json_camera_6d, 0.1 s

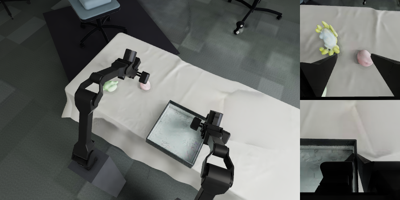R 312 148 1024, 29 -1 96, 87 42 -26, 3. L -76 -148 1131, 27 -2 96, 88 40 -24, 85. Camera 996, 0 -51 -86
{"right": {"position": [0.312, 0.148, 1.024], "rotation": [0.399, -0.908, -0.129, 0.871, 0.419, -0.256], "gripper": 0.003}, "left": {"position": [-0.076, -0.148, 1.131], "rotation": [0.381, -0.917, -0.121, 0.885, 0.399, -0.241], "gripper": 0.085}}

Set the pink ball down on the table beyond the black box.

{"right": {"position": [0.312, 0.148, 1.024], "rotation": [0.399, -0.908, -0.129, 0.871, 0.419, -0.256], "gripper": 0.000}, "left": {"position": [-0.057, -0.102, 1.114], "rotation": [0.393, -0.910, -0.131, 0.875, 0.414, -0.250], "gripper": 0.086}}
